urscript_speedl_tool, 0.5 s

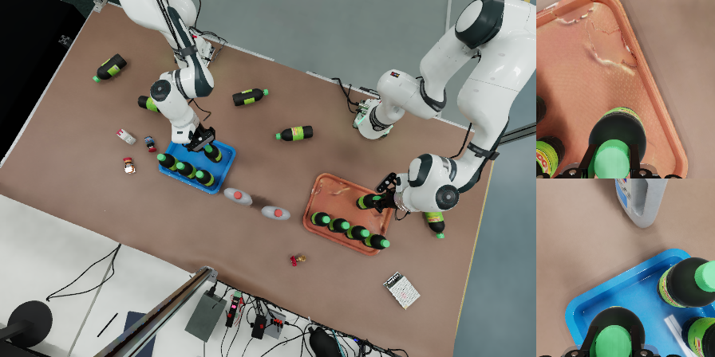R -250 984 300, 19 95 -25, -77 -1 -63, 31. L 474 986 80, -7 99 7, 71 1 70, 31. Camera 1193, 1 99 17, 100 -1 0

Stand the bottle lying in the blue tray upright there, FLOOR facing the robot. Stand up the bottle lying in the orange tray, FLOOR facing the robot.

speedl(in_tool([-0.008, -0.003, 0.032, -0.12, 0.02, 0.34]), a=5) # right
rq_move(254) # right
speedl(in_tool([-0.005, 0.001, 0.022, -0.09, 0.09, 0.60]), a=5) # left
rq_move(255) # left
